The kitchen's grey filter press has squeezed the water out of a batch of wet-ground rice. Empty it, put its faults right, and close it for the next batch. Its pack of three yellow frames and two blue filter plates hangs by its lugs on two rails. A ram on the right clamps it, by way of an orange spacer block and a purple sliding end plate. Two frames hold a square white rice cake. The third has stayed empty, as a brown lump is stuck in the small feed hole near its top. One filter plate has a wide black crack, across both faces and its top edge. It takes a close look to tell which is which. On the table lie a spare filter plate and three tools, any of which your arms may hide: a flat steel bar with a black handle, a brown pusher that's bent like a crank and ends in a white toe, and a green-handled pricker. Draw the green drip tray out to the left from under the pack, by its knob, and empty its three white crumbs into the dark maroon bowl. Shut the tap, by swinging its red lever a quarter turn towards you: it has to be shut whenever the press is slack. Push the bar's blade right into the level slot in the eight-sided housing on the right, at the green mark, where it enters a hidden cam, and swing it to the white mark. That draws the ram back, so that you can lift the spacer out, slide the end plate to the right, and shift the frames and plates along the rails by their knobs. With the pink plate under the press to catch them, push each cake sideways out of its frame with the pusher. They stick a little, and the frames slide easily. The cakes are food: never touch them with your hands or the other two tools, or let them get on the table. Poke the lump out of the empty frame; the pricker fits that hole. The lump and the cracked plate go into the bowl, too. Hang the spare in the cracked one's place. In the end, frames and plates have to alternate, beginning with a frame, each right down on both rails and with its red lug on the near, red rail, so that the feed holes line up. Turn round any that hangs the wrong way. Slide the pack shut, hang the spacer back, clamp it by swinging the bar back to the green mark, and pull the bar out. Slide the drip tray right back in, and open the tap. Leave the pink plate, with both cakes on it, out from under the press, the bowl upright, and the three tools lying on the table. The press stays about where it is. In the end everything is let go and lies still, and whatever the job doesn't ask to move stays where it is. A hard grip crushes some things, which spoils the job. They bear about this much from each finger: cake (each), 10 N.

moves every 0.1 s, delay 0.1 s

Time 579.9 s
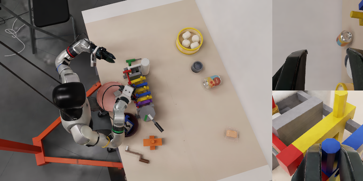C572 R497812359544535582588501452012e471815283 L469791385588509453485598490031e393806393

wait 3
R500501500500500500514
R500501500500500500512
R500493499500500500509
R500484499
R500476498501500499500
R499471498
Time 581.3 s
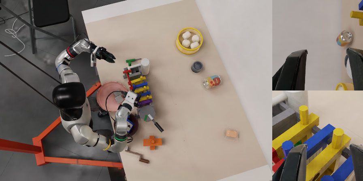C572 R503802341543544579588498453036e475805273 L469791385588509453485598489031e393806393

R501515463486500511500e495476471
R497508482494501506500e496486482
R498502494498501503500
R498497503
R500497501
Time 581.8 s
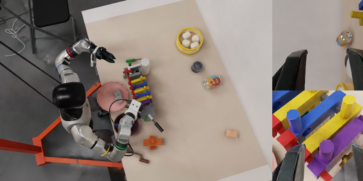C572 R503807331538557572588501453036e474798264 L469791385588509453485598489031e393806393

R501496500
R502496500
R502497500
R502497500
R501498500
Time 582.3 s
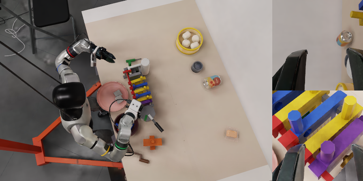C572 R503806332538557573588501453036e474798264 L469791385588509453485598489031e393806393

hold
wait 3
R501505502
R502510504
R504514506
R503517507
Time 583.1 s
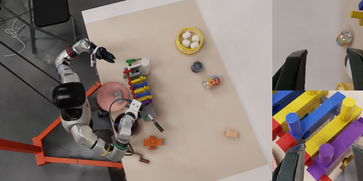C572 R504808333539556573588501453036e474799265 L469791385588509453485598489031e393806393

R502517506e497506499
R502515504e496505497
R501510502
R500506502
R498504502500500500464
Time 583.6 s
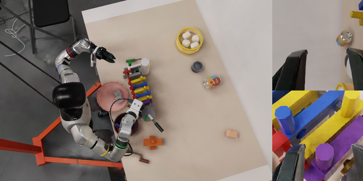C572 R505812334539556573588501452036e473801265 L469791385588509453485598489031e393806393

R498503502500500500464
R498503502500499500478
R499503500500500500489
R499502500500500500489
R500502500500500501489
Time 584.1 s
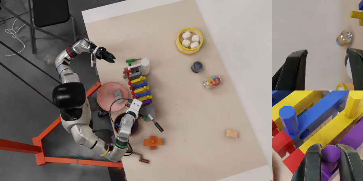C572 R504812334539556573588501453012e473801265 L469791385588509453485598489031e393806393

R500502500
R500502500
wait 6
R498502506
R496501512
R494501519
R493501521
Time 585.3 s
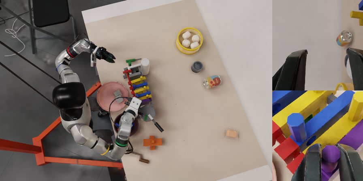C572 R503812338539555574588501453012e474802268 L469791385588509453485598489031e393806393

R493501522
R493501522
R494501521
R494501521
R494501518
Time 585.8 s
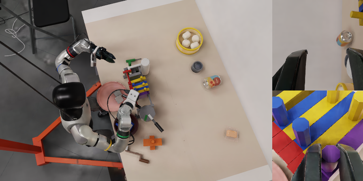C572 R500812349539556574588501453012e477803277 L469791385588509453485598489031e393806393

R495501517
R496501513
R497500511
R498501505
Re499504504
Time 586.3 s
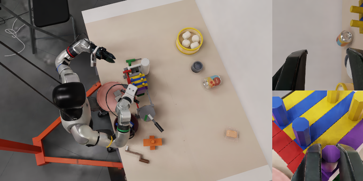C572 R498812354538556574588501453012e478803282 L469791385588509453485598489031e393806393

Re499504503
hold
hold
hold
hold
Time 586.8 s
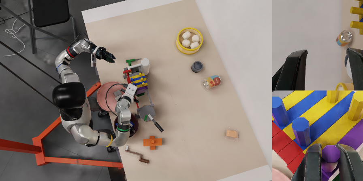C572 R498812354539556573588501453012e478803283 L469791385588509453485598489031e393806393

R500500500500500500517
R500500500500500500517
R500492499501500499512
R499482500
R498474499
R499471498
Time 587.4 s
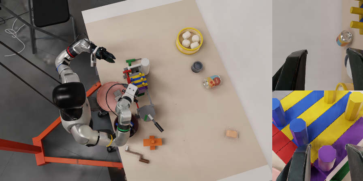C572 R499809354539556573588501452027e477803281 L469791385588509453485598489031e393806393

R511471475509504494509
R521470455518507489509
R529476438521510485507
R528478437520509483500
R525493434511509486500
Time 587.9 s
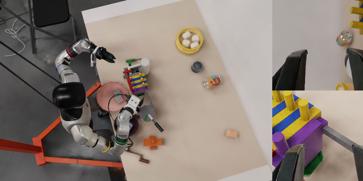C572 R507803334551538577582504443037e470806267 L469791385588509453485598489031e393806393

R520505434504508490500
R514511434499505495500
R513510432498503498500
R514507430499502499500
R513509430501502500500
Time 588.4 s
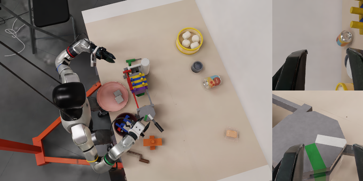C572 R514812303559537572577503436037e452810250 L469791385588509453485598489031e393806393

R513520434502503497500
R512533439501503496500
R510533455499503495500
R506529469497502496500
R502517487498500498500
